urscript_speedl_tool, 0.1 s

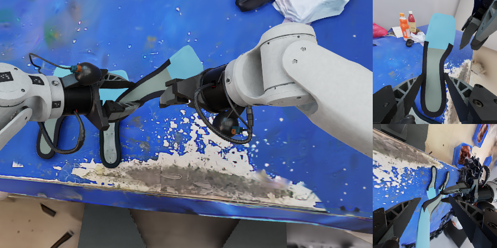R -17 681 261, -61 78 10, -79 -60 -16, 70. L -103 729 303, 77 58 28, 43 -14 -89, 49. Camera 927, 0 95 31, 100 0 0

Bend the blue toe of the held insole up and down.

speedl(in_tool([0.000, 0.000, 0.000, 0.00, 0.00, 0.00]), a=5) # right
rq_move(38) # right
speedl(in_tool([-0.001, -0.090, 0.036, 0.53, 0.21, -0.51]), a=5) # left
rq_move(236) # left
